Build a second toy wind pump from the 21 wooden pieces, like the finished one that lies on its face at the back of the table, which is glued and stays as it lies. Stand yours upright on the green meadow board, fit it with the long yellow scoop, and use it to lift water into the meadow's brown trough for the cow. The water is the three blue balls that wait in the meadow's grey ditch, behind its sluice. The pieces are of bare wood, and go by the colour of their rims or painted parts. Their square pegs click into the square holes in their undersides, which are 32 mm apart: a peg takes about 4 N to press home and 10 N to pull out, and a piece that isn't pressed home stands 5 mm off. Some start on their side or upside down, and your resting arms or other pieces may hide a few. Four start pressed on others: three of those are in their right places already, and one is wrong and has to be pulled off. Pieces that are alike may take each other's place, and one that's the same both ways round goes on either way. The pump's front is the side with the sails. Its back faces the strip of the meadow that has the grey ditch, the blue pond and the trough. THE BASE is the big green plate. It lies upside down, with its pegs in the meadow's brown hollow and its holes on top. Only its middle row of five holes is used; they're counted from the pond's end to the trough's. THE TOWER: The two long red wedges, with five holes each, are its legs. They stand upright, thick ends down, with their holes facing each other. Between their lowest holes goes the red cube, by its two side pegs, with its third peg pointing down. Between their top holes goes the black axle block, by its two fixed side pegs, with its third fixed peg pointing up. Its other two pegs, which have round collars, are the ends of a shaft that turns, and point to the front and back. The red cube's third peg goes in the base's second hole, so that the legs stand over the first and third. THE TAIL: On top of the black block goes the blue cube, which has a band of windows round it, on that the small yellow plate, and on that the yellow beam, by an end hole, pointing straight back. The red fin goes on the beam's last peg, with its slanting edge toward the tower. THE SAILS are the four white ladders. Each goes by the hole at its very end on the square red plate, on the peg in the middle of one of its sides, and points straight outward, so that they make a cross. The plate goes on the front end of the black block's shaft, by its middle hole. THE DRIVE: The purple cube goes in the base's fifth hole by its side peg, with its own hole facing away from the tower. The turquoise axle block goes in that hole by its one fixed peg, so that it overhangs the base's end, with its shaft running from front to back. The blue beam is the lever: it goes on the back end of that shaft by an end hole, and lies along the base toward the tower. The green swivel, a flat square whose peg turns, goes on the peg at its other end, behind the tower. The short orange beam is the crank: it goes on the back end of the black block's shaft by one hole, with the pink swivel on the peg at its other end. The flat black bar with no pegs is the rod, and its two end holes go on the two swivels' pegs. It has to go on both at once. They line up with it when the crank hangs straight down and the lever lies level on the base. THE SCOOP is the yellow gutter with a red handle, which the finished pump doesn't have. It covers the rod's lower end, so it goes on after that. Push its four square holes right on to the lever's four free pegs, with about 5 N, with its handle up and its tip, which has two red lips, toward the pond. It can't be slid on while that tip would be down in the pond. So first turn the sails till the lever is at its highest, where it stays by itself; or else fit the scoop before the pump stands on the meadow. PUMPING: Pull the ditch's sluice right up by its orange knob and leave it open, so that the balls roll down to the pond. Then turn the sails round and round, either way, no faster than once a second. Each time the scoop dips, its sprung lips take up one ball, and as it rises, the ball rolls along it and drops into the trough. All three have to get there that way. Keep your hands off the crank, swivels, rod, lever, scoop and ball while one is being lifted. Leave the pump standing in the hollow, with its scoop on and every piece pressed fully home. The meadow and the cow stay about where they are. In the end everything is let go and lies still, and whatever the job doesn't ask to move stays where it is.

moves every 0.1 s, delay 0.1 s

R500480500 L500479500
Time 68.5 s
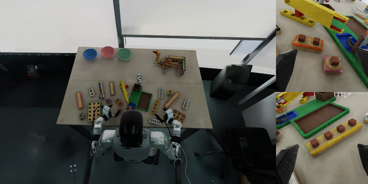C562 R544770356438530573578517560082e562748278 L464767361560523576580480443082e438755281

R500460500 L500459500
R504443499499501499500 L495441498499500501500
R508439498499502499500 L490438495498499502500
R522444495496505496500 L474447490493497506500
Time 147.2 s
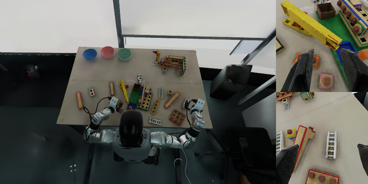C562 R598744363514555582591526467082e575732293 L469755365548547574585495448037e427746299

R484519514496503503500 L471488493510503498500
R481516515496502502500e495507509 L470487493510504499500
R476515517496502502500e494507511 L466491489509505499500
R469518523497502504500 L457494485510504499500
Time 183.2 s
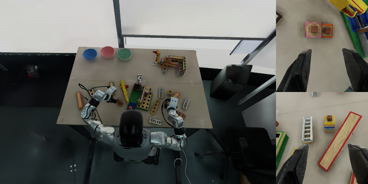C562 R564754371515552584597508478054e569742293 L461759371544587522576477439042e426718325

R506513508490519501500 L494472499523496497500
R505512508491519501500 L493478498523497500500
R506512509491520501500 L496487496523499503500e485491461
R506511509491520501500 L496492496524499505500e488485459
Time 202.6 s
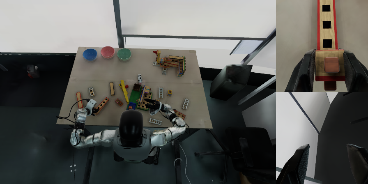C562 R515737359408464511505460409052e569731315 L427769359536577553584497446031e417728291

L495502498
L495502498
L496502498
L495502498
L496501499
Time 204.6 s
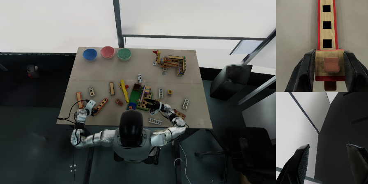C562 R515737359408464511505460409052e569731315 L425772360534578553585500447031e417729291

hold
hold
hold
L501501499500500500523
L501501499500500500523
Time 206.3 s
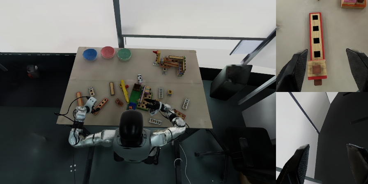C562 R515737359408464511505460409052e569731315 L434754361543573553579498438053e416723293

L541478508502510492500
L537484506500509493500
L538486505500510494500
L539489503500510494500
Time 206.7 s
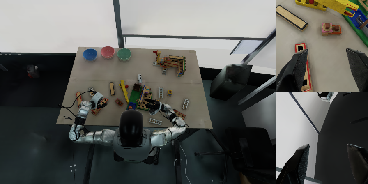C562 R515737359408464511505460409052e569731315 L448745364555567550570496429053e416720299

L539492501499510494500
L540494499499511495474
L541495498499512496474
L541497497499512496486
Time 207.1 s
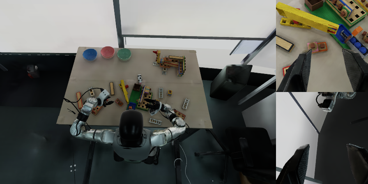C562 R515737359408464511505460409052e569731315 L463740365566562544559494419029e417719306

L541498493498513498500
L540498491498513499500
L539497490499513500500
L538499486499514501500
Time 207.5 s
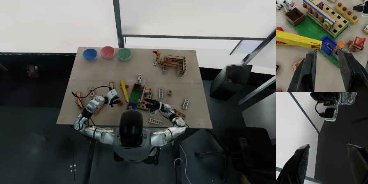C562 R515737359408464511505460409052e569731315 L477738363573559533545494411028e420721315

L538500484499515502500
L533501484499514502500
L531508482500514504500
L530515479500515506500
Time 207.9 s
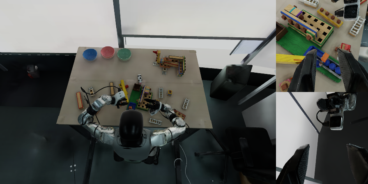C562 R515737359408464511505460409052e569731315 L489737357577561521530495405028e425722323

L525514481501514506500
L520520482501512507500
L517526483502511507500
L518527482502511507500
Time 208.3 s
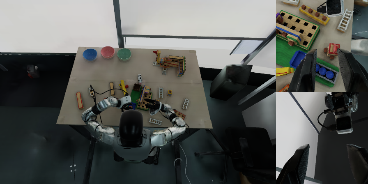C562 R515737359408464511505460409052e569731315 L497744350574566508514497401028e429724327

L512518489502508505500
L509516494502505503500
L508516497502503502500
L510516497502503501500
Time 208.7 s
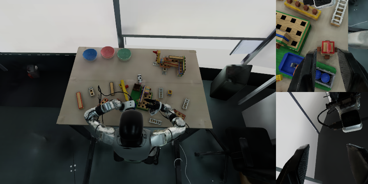C562 R515737359408464511505460409052e569731315 L500751346572570504507498400028e431727328

L508513498502503501500
L506510499
L506508499
L506507498
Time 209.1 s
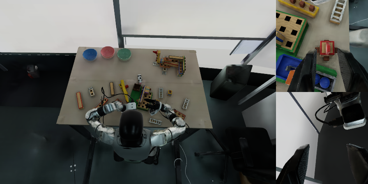C562 R515737359408464511505460409052e569731315 L502756345571570503505499400028e432730328

L506507499501502500500
L506506498
L506505499
L504503500
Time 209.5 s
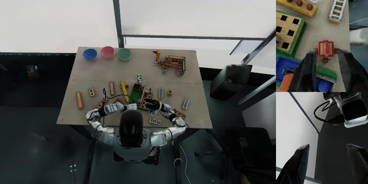C562 R515737359408464511505460409052e569731315 L503758345571571502504499400028e432731328

L503501501
L503500500
L503499500
L503499500
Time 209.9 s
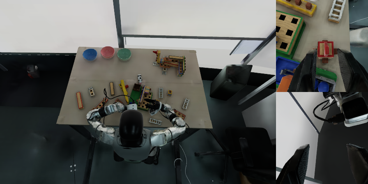C562 R515737359408464511505460409052e569731315 L503759345571571502504499400028e433732328

L503499500
hold
hold
hold
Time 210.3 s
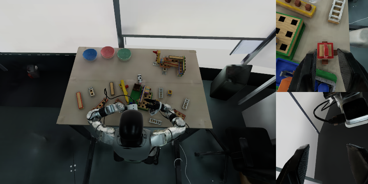C562 R515737359408464511505460409052e569731315 L504759345571570502504499400028e433732329

hold
L506510500501501501500
L511520500
L512523501
L509521501
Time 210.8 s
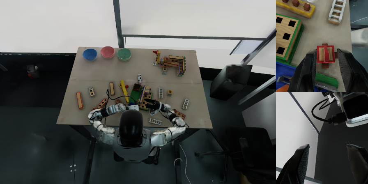C562 R515737359408464511505460409052e569731315 L507764345571571502503500400028e435734329

L506516501
L505513500
L503507500
L502503500
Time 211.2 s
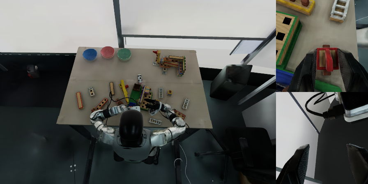C562 R515737359408464511505460409052e569731315 L509768345570571502503500400028e437737329

L501501499501501500472
L501500499501501500472
L501499498500501499486
L501499498500501499495
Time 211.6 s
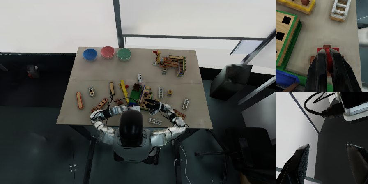C562 R515737359408464511505460409052e569731315 L509769345570571503503501400005e437737329

L501499499500501499495
L500499499500500500495
L500494499
L500489499
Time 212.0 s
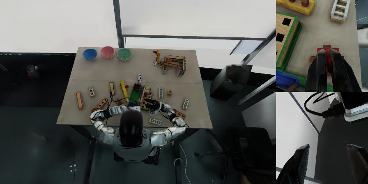C562 R515737359408464511505460409052e569731315 L509768345570571503503501400005e437737329

L501480500
L501475499
L500482499
L500492499
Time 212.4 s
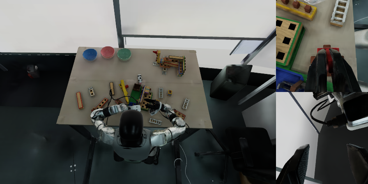C562 R515737359408464511505460409052e569731315 L509762345570571503503502400005e438735331

L500498500
hold
hold
L501498500
hold
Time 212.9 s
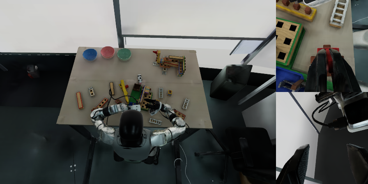C562 R515737359408464511505460409052e569731315 L509761345570571503503501400005e438734331

hold
hold
hold
R501501499499504494523 L502498504
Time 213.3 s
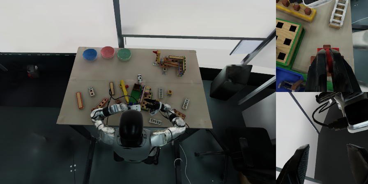C562 R515737359408464511505460409052e570730314 L509761345570571503503501400005e438734331

R503502499499508487523 L503497507500498499495
R503503498498511483513 L504497509499497498495
R502504498498511483500 L505496510498496497495
R501504497498511484500 L506495513498496497495
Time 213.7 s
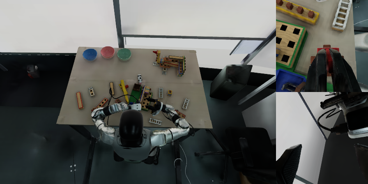C562 R517738359405481523486458410073e574724310 L510760347571570504505500400006e440734332

R501504498498511483500 L507493514498496497495
R502504498497511483500 L507492515498495497495
R503504497497511483500 L507492515497495496495
R503505497497511483500 L506493515497495496495
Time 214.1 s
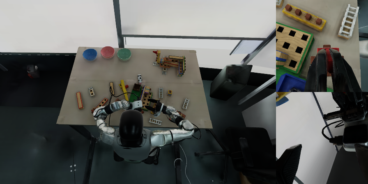C562 R518739359407503537465461415073e577715305 L513757352574567506510498401006e443734334

R503506497497511483500 L506492515497495496495
R503506498497511483500 L508491514497495496495
R503505498497511482500 L508491513497495496495
R504504498497511482500 L507492513497495496495
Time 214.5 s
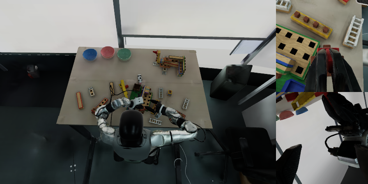C562 R520741359416524549445467423073e577707300 L516754357577564508515493401006e445734335

R504505498497511482500 L506492513497495496495
R505506498497511483500 L507492513497496496495
R505506498497511483500 L507491513497496496495
R507506499497512482500 L507491512497496496495
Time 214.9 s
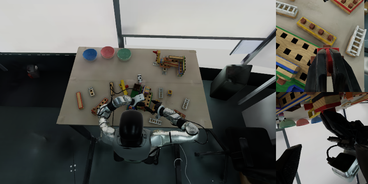C562 R521742358431542558430479432073e576701297 L519752361579561509520489403006e449734337

R507506499496512482500 L508491511496496496495
R508507499496513482500 L508492510496496496495
R508508498496513482500 L508492510496496496495
R508509498496513482500 L507492510496496497495
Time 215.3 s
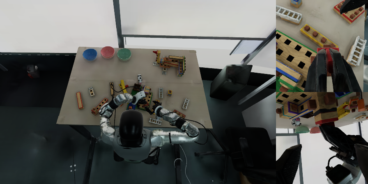C562 R523743358450557565418493443073e576699298 L522749364581558510524483405006e452733338

R509509498496513482500 L508492509496497497495
R510510500495513481500 L507492508496497496495
R511510500495513481500 L507493508495497496495
R509512503496510486500 L506493507497498497495
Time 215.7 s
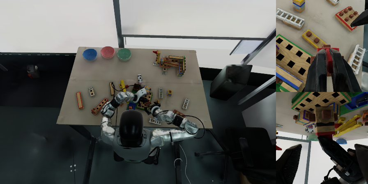C562 R524744358472568568412510454073e576703305 L525747367583555510527477407006e455732339

R509512505497508491500e496516518 L505494505498498498495
R507512507498505495500e497515513 L504496503
R505508508499504496500 L504496502499500498495
R504505509501503496500 L503496502
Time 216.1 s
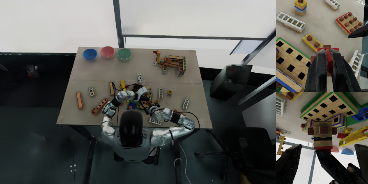C562 R525748359482572567410515459073e575708312 L526746369583554511529474408006e457731340

R503506508500503497500 L503496501499500498495
R504507507500503497500 L503496501
R503505505500503498500 L502497501
R503502503 L502498500
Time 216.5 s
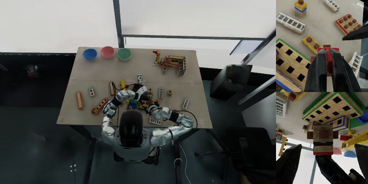C562 R525750361485573567410517461073e574710314 L526746369584553511529472409006e457731340

R502501502 L502498499
R502500502 L502497499
R502500502 L501498500
R502500502
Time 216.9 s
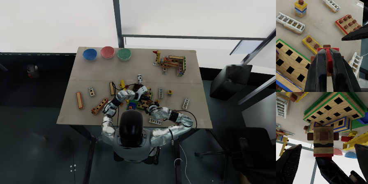C562 R526750361486573567409518462073e574711314 L527745369584553511529472408006e457731340

hold
hold
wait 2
R500505507
R500509512501501499500
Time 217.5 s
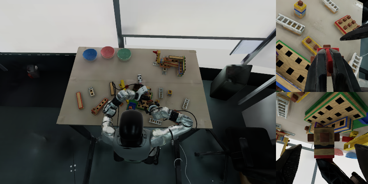C562 R526751362486573567409518462073e573711315 L527745369584553510528472408006e457731340

R501511514
R502508509
R501507507501501499500
R499507506
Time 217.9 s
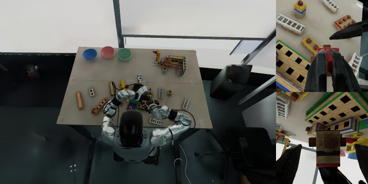C562 R526753366488572568409519464073e572714317 L527745369584553510528472408006e457731340

R499508506
R500506506
R499506506
R499506506
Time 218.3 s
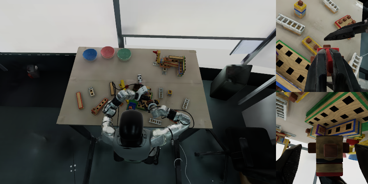C562 R526756368488572569409519464073e572715318 L527745369584553510528472408006e457731340

R499506505
R499504502
hold
R499501499500499499460
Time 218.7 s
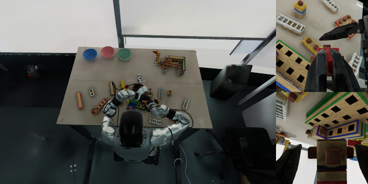C562 R526757369489572569408519465073e571716319 L527745369584553510528472408006e457731340

R499500499500499499460
R500500500500499500460
R501500500500500499460
R501499500501500499460
